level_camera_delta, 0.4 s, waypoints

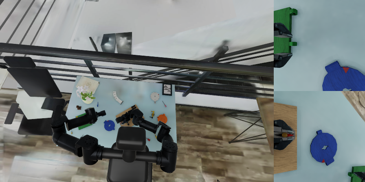R -127 1368 197, -42 87 -25, -52 0 86, 11. L -429 1367 214, -22 97 -6, 38 3 -92, 37. Camera 1427, 2 93 37, 100 -2 0

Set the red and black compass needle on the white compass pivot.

R501504500500500500489 L500500500500500500499
